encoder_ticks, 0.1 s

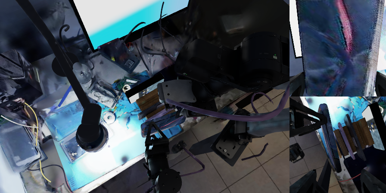R joints 28 73 85 -82 -6 -21, 216 -175 270, 25 24 -94, 76 -65 4, 51. L joints -69 104 38 51 -29 86, 237 -85 143, 75 -62 -22, -14 17 -97, 80. Camera 184 12 762, 23 -26 -94, -75 -66 0
2370,2882,3010,1119,1985,1810,51,1263,3226,2484,2627,1721,3021,80

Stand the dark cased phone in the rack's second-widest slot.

2371,2892,3004,1122,1986,1811,52,1310,3241,2538,2729,1884,3075,39
